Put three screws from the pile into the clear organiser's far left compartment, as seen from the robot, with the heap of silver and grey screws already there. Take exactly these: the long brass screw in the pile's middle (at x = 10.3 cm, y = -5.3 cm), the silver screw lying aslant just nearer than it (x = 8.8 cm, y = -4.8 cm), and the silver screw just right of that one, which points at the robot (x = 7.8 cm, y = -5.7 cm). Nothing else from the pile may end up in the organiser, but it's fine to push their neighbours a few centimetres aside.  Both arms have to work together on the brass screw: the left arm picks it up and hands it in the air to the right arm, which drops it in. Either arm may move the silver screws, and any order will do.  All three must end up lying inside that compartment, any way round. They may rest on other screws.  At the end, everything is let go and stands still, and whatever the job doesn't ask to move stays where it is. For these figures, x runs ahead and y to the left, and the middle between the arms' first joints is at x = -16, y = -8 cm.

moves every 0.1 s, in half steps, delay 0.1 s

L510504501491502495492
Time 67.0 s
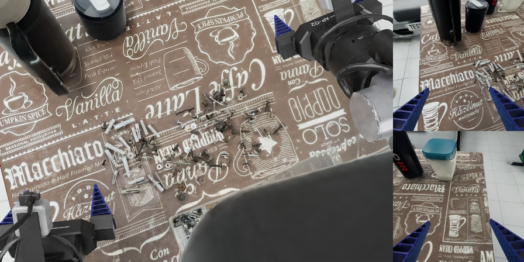C579 R546696340469557576592498539104e587662226 L450697264490557582599502510103e466637146

L522508502482504489492
L528504510477506485486
L533506509473508484489
L534502513473508484484
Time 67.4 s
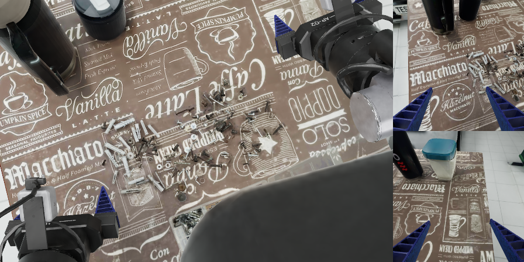C579 R546696340469557576592498539104e587662226 L456700264500571570600493507088e461643152

L534506511473506484489e442550567
L534506511473506484484e442548575
L537508510473510484489
L534508511473508484484
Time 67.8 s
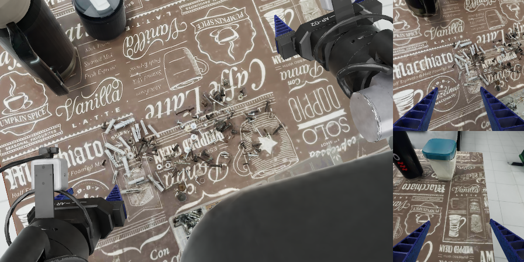C579 R546696340469557576592498539104e587662226 L464702265513584553598482504069e452652167

L534512511471506484488
L542514514473504486484
L544516512474502491489
L559520512475494499487e487516586
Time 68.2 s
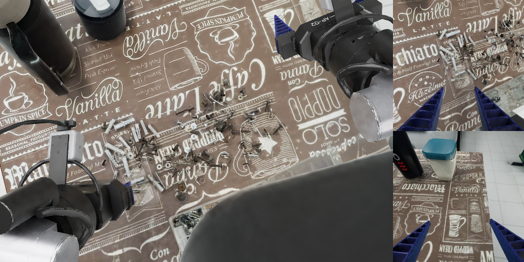C579 R546696340469557576592498539104e587662226 L472705266523591533596473507049e448659185

L565524514477486508491e497514586
L548518507485494508495
L552516508486492506491
L558524508480486511492e525508575
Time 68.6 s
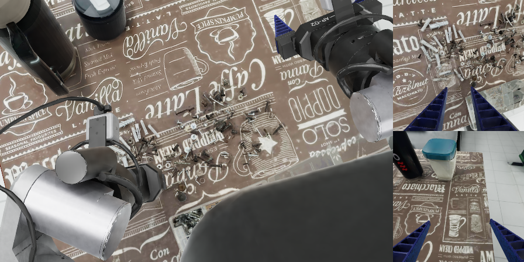C579 R546696340469557576592498539104e587662226 L482709268515596522596481520038e450662200

L558520510483490508495e511500574
L545522508485492510491
L546522506485490510492
L545518508485492508495e495484579
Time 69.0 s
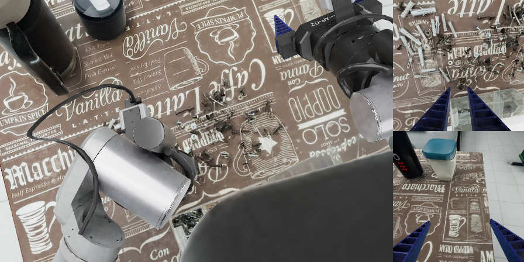C579 R546696340469557576592498539104e587662226 L494714270508599511595489531027e453662213

L523514506490496508500
L509518505494498507482
L508522500495496505483
L508522502495496503491e485486531
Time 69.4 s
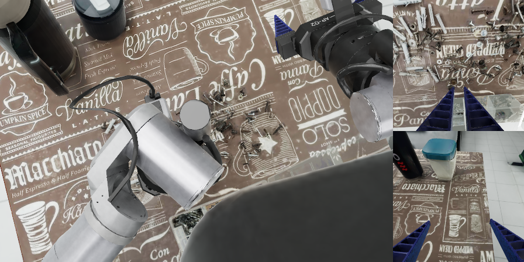C579 R546696340469557576592498539104e587662226 L497718270503600505594496534010e453660222

L506518502495496503500e476482535
L497514503496498505500
L504512501
L506512502498498501500e487488523
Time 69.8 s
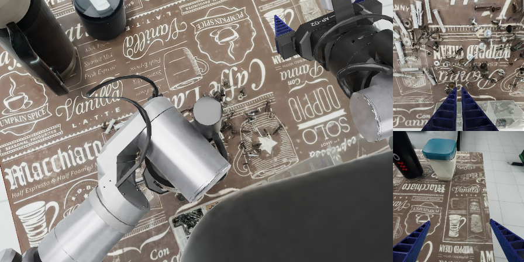C579 R546696340469557576592498539104e587662226 L498721271501600502593498536010e451658227

L504510501e483484531
L497510503497498503500
L500508500
L502502501e491490516
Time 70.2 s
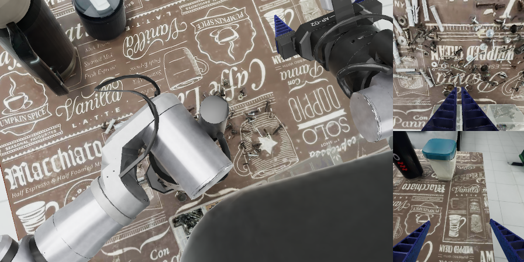C579 R546696340469557576592498539104e587662226 L498723271500600500593500538010e450656230

L502500501e488490513
L497500503
hold
hold
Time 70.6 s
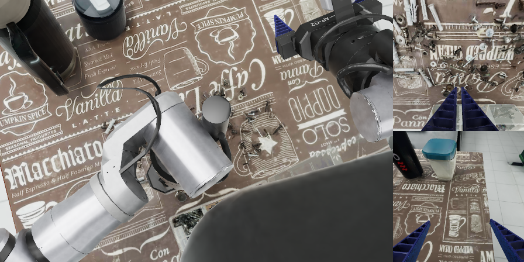C579 R546696340469557576592498539104e587662226 L499723271500600500593500538010e449655232

L499506504
L498510506
L498512506
L499508504e480480526
L501506502e477476529
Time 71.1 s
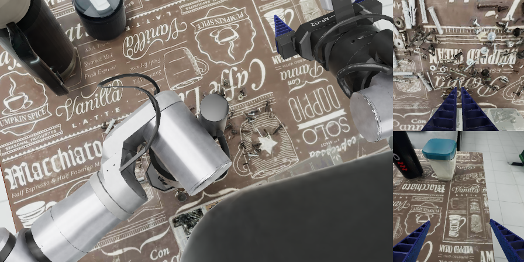C579 R546696340469557576592498539104e587662226 L499725271501600499592499539010e448654233

L493508504
L498510499
L498508499
L498506499e491490510
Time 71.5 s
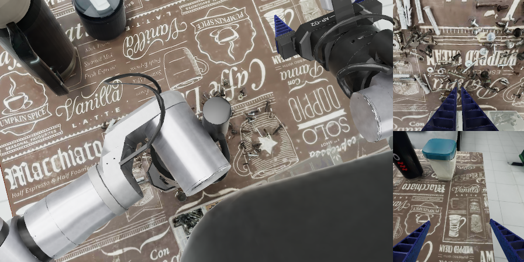C579 R546696340469557576592498539104e587662226 L499726272500600500592500538010e446652236

Le491490510
L496504499
L496504499
L496504499
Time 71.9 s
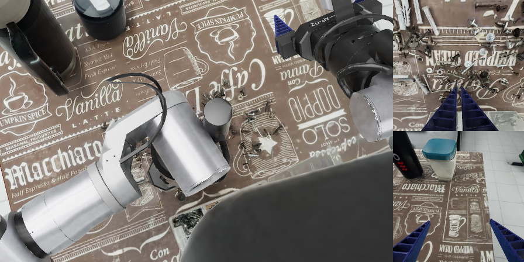C579 R546696340469557576592498539104e587662226 L499726272501600500593499538009e445651237

L496504499
L496504499
L496504499
L496504499500500500495
L496504499500500500495
L497504497499500502495
L497504497
L497504497
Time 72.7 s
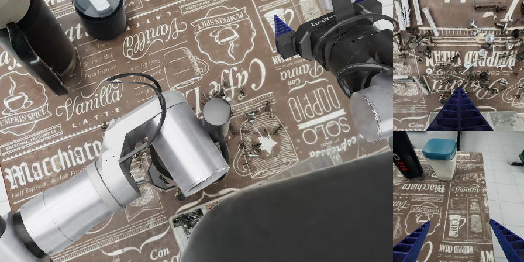C579 R546696340469557576592498539104e587662226 L499726272501600500593499538001e445650237

L497504497
L497504497
L497482497500500500507
L497462497
L499450502
L501448502e483472531
L499470502e485476525
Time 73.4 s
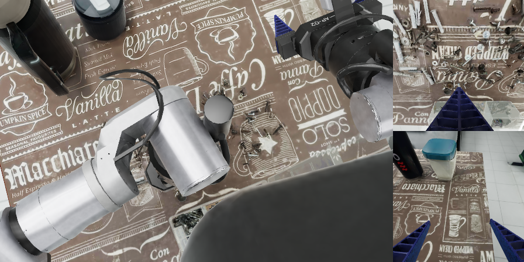C579 R546696340469557576592498539104e587662226 L499717271501600499592499539001e444649239

L496490505
hold
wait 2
L501488482498512499500
L501476465496522499500
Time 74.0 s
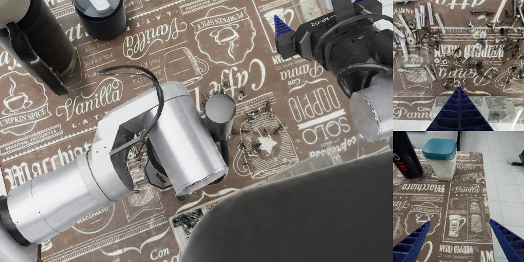C579 R546696340469557576592498539104e587662226 L498715270501600500594500535001e441646241

L503478459496530499500
L501484459497532497500e475468522
L501492459497532497500e474462526
L498496468498534499500
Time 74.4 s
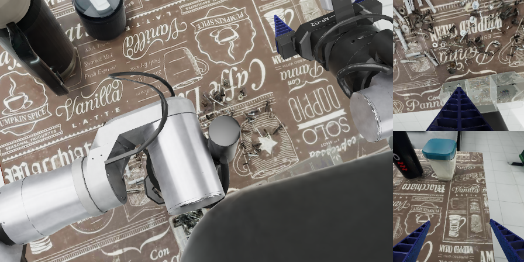C579 R546696340469557576592498539104e587662226 L499712262502600497599499514001e438643243

L503500466496534499500
L502500471497532497500
L501500482497520497500e490474520
L500504485498510499500e492474521
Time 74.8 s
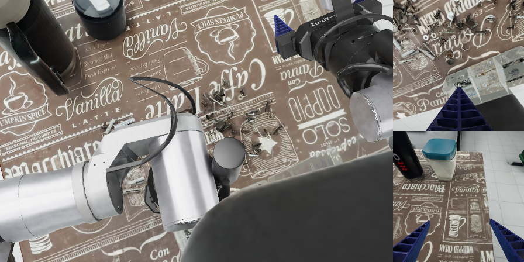C579 R546696340469557576592498539104e587662226 L500712255503600493600496493001e436640245

L497506489502508501500
L502506484500506500500
L501506488498506499500
L501506488498506499500e499488510
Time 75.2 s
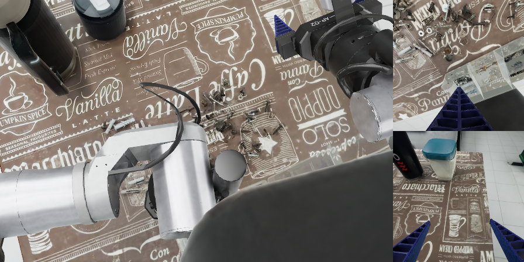C579 R546696340469557576592498539104e587662226 L499713253502600493599497488001e436637247

L502506486500506500500e499486512
L498504491
L501504490500504500500
L502502494
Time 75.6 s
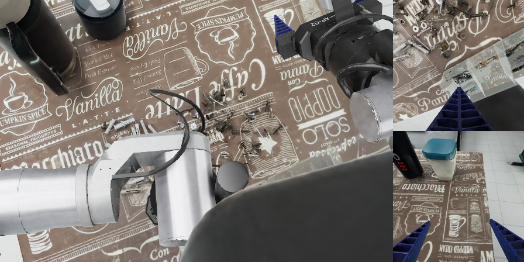C579 R546696340469557576592498539104e587662226 L499714251502600493599497485001e436636248

hold
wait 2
L502520501
L502538501
L499528498498500499514
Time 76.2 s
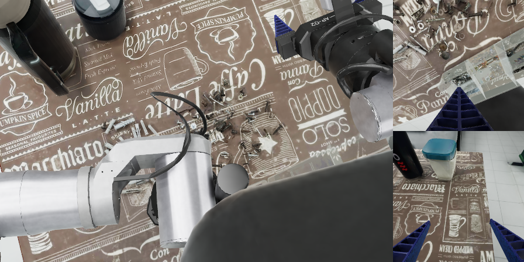C579 R546696340469557576592498539104e587662226 L499717251502600493599497484001e436637248

L499508498498500499509
hold
hold
hold
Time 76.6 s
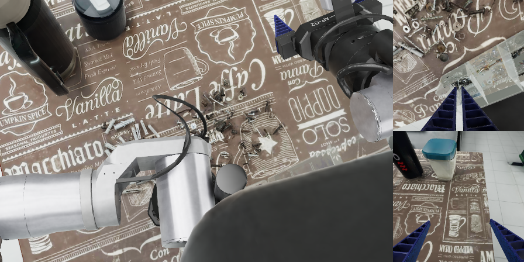C579 R546696340469557576592498539104e587662226 L500719250502600492599496483010e436637247

hold
L498476506502510501500
L497450512504522501500
L497460532504530499500
L495482548504534499500
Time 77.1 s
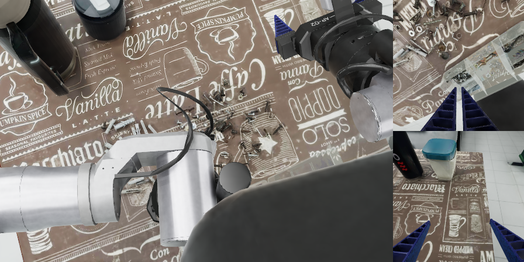C579 R546696340469557576592498539104e587662226 L499712253502600493595496469010e436634250

L491498562506532500500
L490504566506532500500
L491508562504532501500
L493508556504532501500
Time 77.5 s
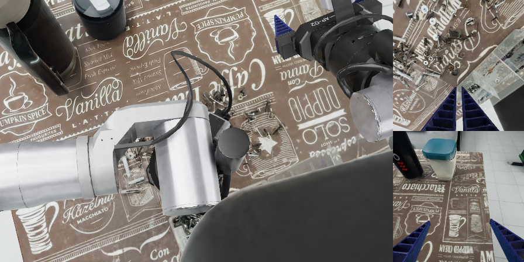C579 R546696340469557576592498539104e587662226 L497713265500600496584498446010e437629254

L497504532504518499500
L498514522502514499500
L496524522502522501500
L496524524504520501500
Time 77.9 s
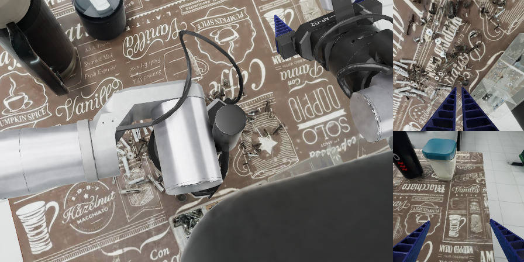C579 R546696340469557576592498539104e587662226 L496716271500600498575498434010e438628256

L500514515502510501500
L500514508502508501500
L503516505502510501500
L501516502500508500500
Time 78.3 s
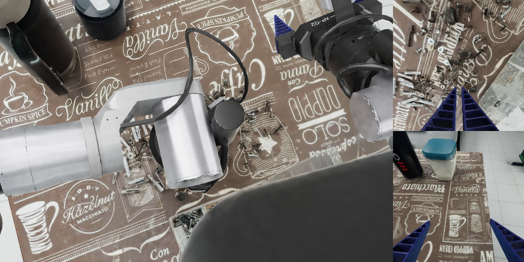C579 R546696340469557576592498539104e587662226 L496719274500600500569500428010e440628256

L502514501500506500500
L502512501500506500500
L504512501500506500500
L502512501500506500500
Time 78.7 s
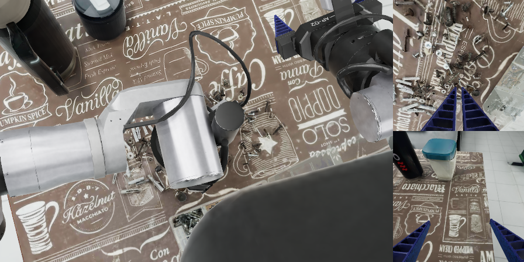C579 R546696340469557576592498539104e587662226 L496721275500600500566500425010e441629256

L502512501501506498500
L502506501
hold
hold
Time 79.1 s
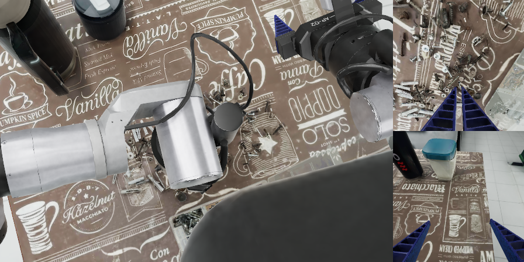C579 R546696340469557576592498539104e587662226 L496722275501600500564499424010e441630256

hold
L500506500502502501500
L500512500502504501500
L503512497500504500500
L505510497
